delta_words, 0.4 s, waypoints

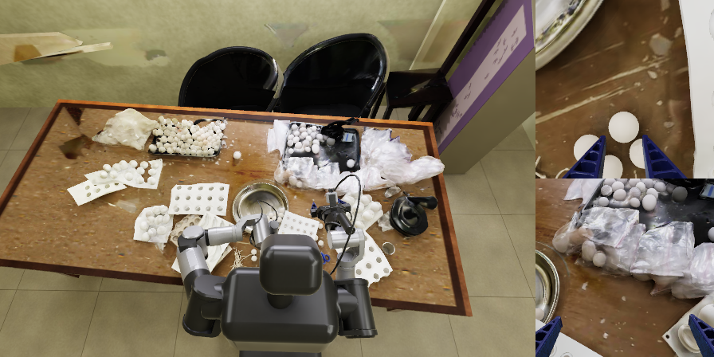R 228 1194 528, -12 56 82, 99 -2 15, 103. L -61 1390 365, 0 100 1, 85 1 -53, 30. Camera 1426, -2 88 48, 100 2 0

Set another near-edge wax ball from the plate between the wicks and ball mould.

L right 6 up 20 away 30 tipnear 2 ccw 3 tipright 3 close 1
